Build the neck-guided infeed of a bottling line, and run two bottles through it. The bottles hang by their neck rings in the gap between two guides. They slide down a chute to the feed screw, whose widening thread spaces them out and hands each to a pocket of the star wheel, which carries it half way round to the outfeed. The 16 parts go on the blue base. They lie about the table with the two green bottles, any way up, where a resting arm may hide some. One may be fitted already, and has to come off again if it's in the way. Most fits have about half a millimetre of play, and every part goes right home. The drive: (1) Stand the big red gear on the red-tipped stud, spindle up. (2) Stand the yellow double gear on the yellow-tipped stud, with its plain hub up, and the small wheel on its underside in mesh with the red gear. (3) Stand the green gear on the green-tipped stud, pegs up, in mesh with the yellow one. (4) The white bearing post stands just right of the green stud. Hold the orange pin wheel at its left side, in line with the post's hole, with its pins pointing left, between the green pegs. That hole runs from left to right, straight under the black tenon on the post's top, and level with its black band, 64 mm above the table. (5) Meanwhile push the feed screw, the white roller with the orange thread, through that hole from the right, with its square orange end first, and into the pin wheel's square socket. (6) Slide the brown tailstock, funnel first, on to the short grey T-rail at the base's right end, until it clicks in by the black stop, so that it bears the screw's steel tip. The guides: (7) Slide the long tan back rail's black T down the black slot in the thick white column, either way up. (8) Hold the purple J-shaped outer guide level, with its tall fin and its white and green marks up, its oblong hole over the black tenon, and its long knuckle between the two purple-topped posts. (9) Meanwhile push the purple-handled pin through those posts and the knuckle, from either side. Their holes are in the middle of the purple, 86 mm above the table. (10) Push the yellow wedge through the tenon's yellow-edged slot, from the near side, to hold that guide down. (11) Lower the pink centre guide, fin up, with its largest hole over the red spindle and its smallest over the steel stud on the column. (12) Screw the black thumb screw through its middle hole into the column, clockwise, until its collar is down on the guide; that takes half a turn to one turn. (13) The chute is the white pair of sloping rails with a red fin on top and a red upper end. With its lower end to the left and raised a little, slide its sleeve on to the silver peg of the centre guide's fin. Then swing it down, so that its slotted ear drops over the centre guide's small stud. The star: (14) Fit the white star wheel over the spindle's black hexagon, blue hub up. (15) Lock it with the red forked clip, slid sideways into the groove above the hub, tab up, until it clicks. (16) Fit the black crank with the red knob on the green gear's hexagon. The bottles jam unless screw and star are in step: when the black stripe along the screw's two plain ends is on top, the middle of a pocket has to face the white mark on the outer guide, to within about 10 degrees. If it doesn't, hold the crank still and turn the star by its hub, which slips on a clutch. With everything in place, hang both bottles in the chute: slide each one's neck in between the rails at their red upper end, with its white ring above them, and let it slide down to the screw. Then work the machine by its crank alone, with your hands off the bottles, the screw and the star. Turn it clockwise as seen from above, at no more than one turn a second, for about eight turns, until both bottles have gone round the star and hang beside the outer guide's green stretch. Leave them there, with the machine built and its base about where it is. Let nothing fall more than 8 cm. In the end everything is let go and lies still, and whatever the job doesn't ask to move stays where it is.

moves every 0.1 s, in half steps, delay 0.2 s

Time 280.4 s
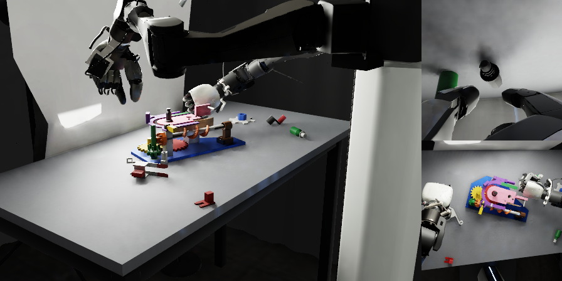C518 R479607657452577542430495429027 L446564555540592501428531562029

R500516497
R498516496
R500516497
R500514497
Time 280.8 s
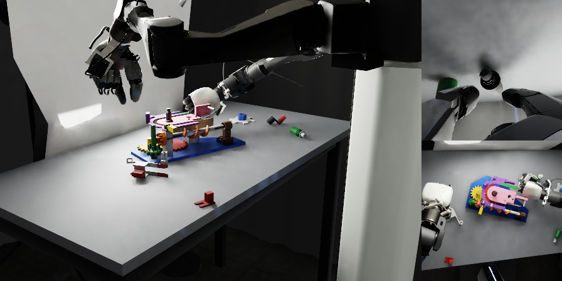C518 R479610657452577542430495429027 L446564555540592501428531562029

R499514494
R498512496
R498510496
R500508497
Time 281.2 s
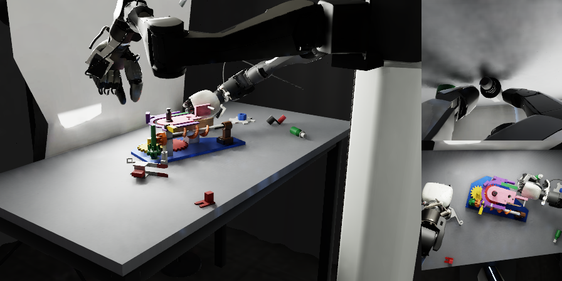C518 R479612657452577542430495429027 L446564555540592501428531562029

R500508497
R500506497
R500504497
R500504497
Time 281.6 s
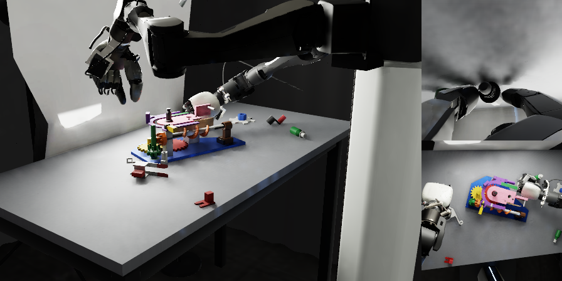C518 R479613657452577542430495429027 L446564555540592501428531562029

R500504497
R500504497
hold
hold
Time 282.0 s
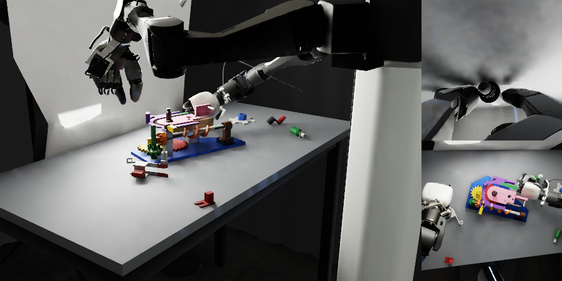C518 R479613657451576542430495429027 L446564555540592501428531562029

hold
R501502498500498500471
R501502498500498500471
R500500500500500500483
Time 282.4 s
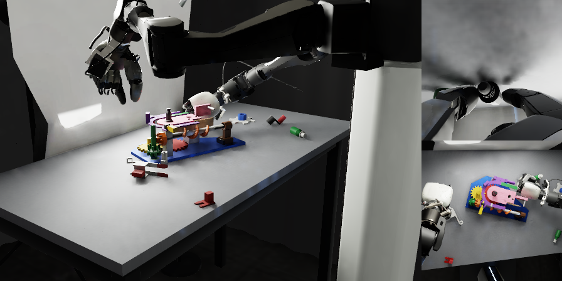C518 R479613657451576542430495429024 L446564555540592501428531562029

R500500500500500500483
R502500501500500500483
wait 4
R501472506
R500446507
R500422507
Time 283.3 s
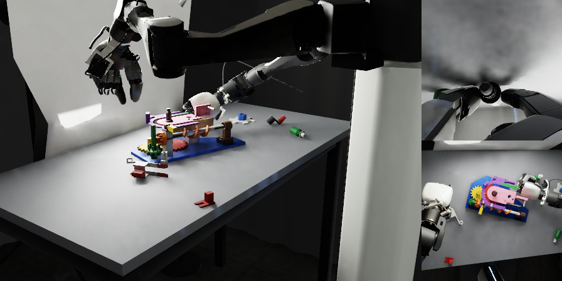C518 R479613657451576542430495429021 L446564555540592501428531562029

R498404516501504506490
R499400522503504507490
R503402524504504505490
R502402521505500506490
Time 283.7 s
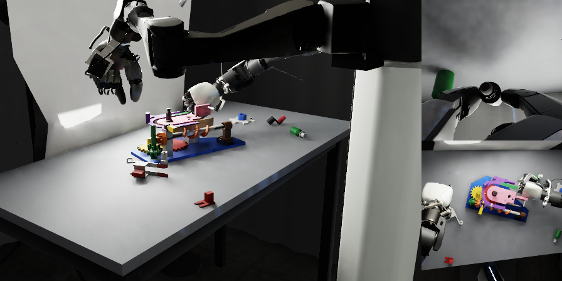C518 R479603655452578541431496428021 L446564555540592501428531562029

R502400518506498509490
R501430516504500508490
R509438501511492515490
R517438483519482521490
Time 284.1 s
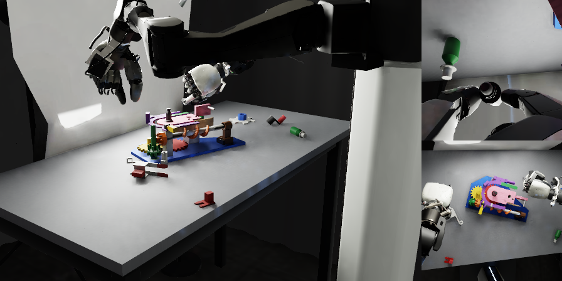C518 R479588656450576542432496427021 L446564555540592501428531562029

R530450465521476522490
R538462461521476522490
R541472463522478521490 L518494520500498497500
R541478466523480519490 L534488539500494493500
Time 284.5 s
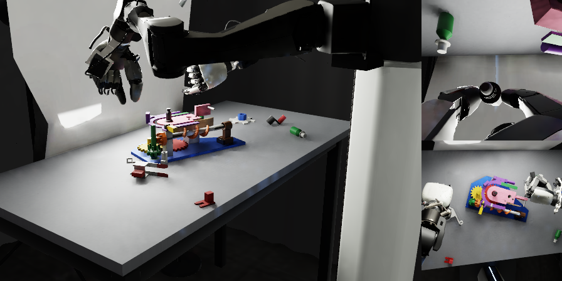C518 R481579650434562543444498417021 L446564555540592501428531562029

R535478471517482517490 L544484556501492491500
R530480475514484515490 L549482559501492488500
R525482478512486514490 L547484555499492487500
R522484479514486512490 L547482555500492486505
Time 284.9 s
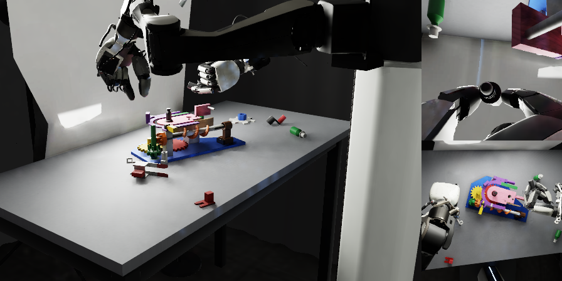C518 R486575641420546540457504410021 L453562562545589504426535558029

R521484478514486512490 L547482555502490484505
R519484479512486514490 L548482556500488483500
R514488488509490509490 L534488539500494490500
R515488486509490509490 L536488540501494488500
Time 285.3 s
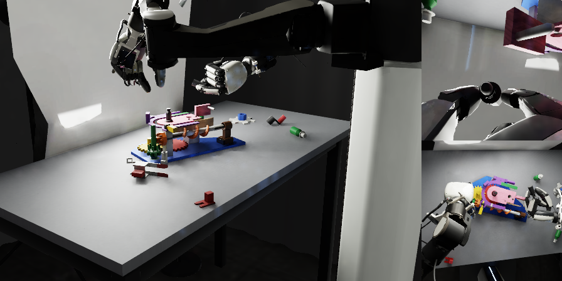C518 R490572636413534535467510406021 L462559573554583509426543552029

R515484482512488514490 L543486547502488484500
R520486475515486513490 L548484553501486481500
R514490483509490509490 L536488540501494488500
R513486485509490509490 L535490537498494489500
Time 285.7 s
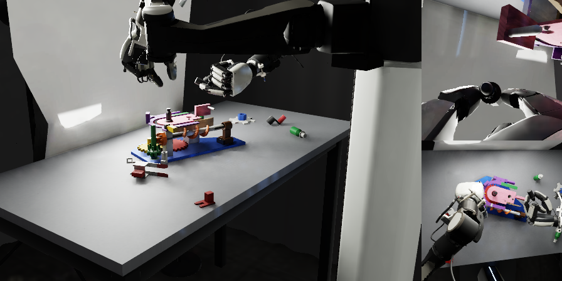C518 R492570632407524529474516405021 L469556581562577515427550546030

R517484480514488512490 L541488546499488484500
R518482474514486515490 L548486553500486483500
R524480466516482516490 L554486558500488483500
R525478464517480517490 L549486552500492486500
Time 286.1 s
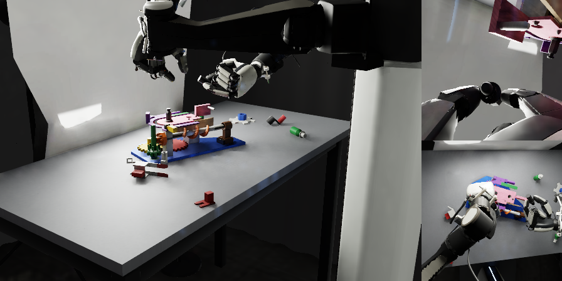C518 R495568628404515523481522404021 L477553590568570521429557540030

R521482473514486512490 L532492535500496490500
R518484478510490510490 L526494528500496493500
R518482478512490511490 L525494527500494493500
R513486485509492509490 L519498518498496496500
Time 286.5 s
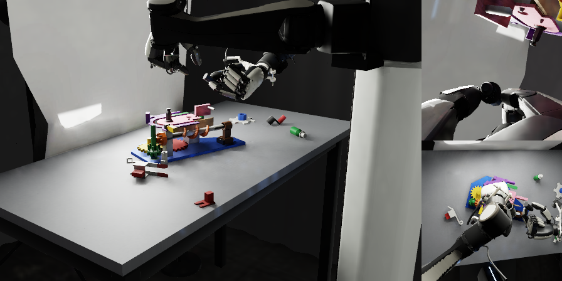C518 R499565621401503511490531405021 L485551599573564525432563537030

R509486487507494507490 L518498515498498496500
R508484489507494507490 L516498516
R508484489505496506490 L512498514500498497500
R507486490504498505490 L512498511
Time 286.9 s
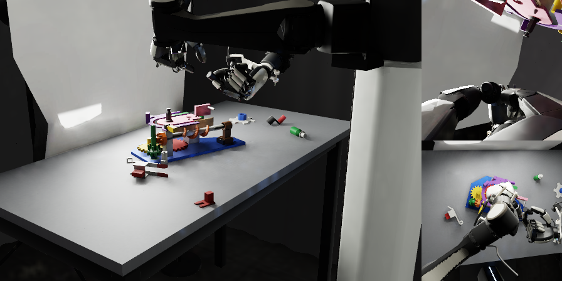C518 R502564616400497505495537407021 L489549603574561527433566535030

R506486492504498505490 L510500510500498497500
R505488493504498505490 L509500509
R503488495 L507500507
R503488495502498504490 L507500507500498497500
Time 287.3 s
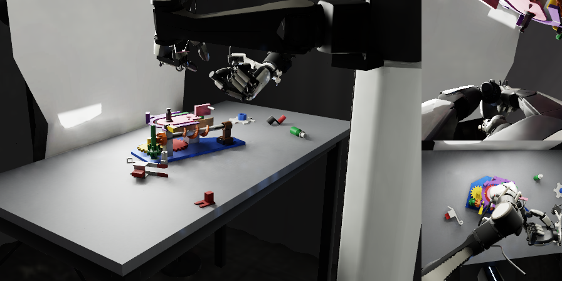C518 R503563614400495503496539408021 L491549605575560528433566534030

R503488495 L507500507
R502488497502498504490 L507500505
R500490500 L503502502
R499490502
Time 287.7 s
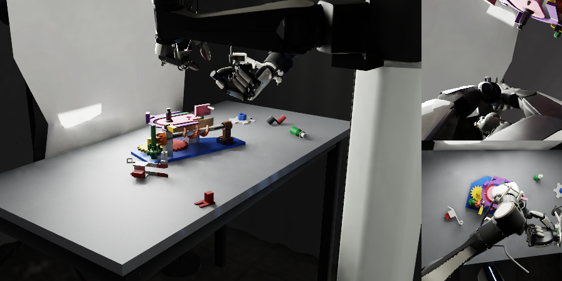C518 R504562613400494501497540408021 L492548607575559529434567534030

R498492503
R498492503
R498492503
R499494502
R499496502
hold
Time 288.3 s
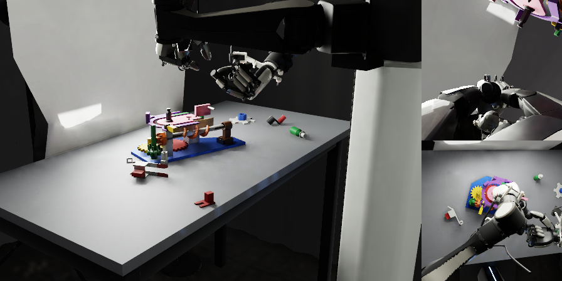C518 R504561613400493501497541409021 L492549607575559529434567534030

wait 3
L512512501507494497500
L522524503514488498500
L528532498514490498500
L525530496511492498500
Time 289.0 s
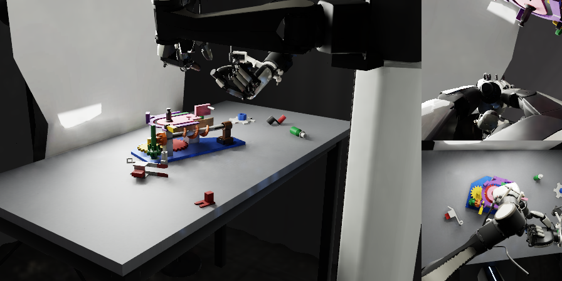C518 R503561613400493501496541409021 L495550608575556536434567533030

L515518496506496499500
L514512500
L513510506500502503500
L514510508
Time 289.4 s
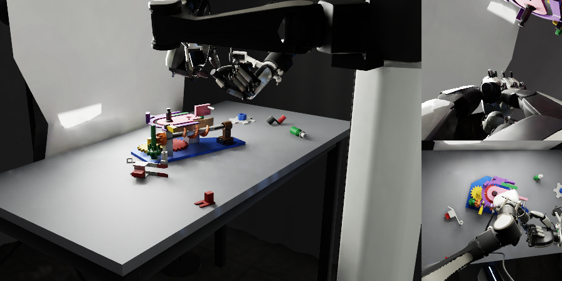C518 R503561613400493501496541409021 L498554608574553542433567533030

L511504505
L511504505
L511506505
L508506503
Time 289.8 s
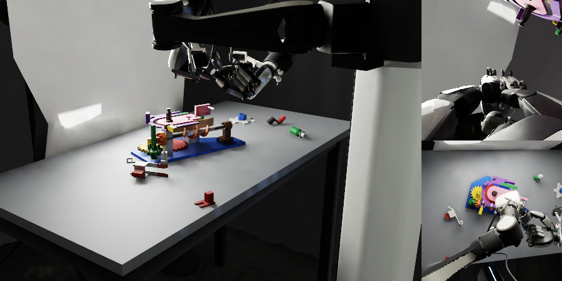C518 R503561613400493501496541409021 L500556609574553541433566533030

L508504503
L505504503
L508504503
L506504502
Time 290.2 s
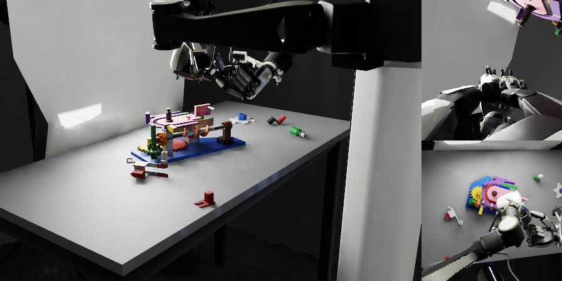C518 R503561613400493501496541409021 L501557610574553541433566533030

L504502501500502500467
L502500501502502501467
L502500501502500501482
L502498501500500500486
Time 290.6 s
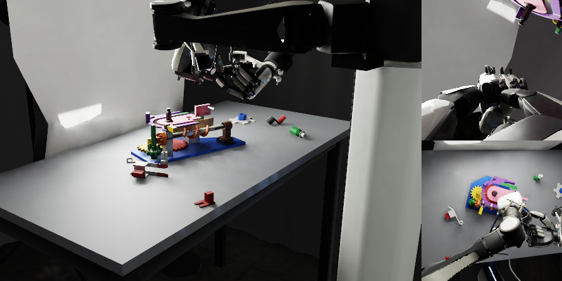C518 R504561613400492500497541409021 L502557610574554541433566534020

L500498500500502500486
L500500500500500500486
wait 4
R500500500500500500519
R500500500500500500519
R500500500500500500515
